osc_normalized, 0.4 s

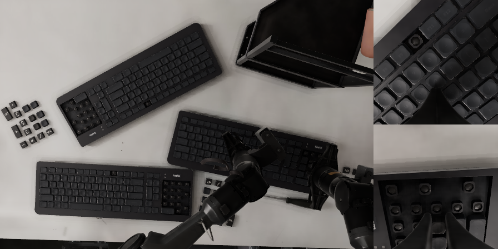R 272 -311 26, -1 1 -100, -98 18 1, 15. L 314 -125 26, 8 -10 -99, -80 -60 0, 0. Camera 470 14 872, -10 2 -99, 3 -100 -2

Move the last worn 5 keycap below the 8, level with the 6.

[-0.005, -0.001, 0.100, 0.011, 0.038, -0.014, 1.00, 0.000, 0.000, 0.000, -0.002, 0.001, 0.000, 1.00]
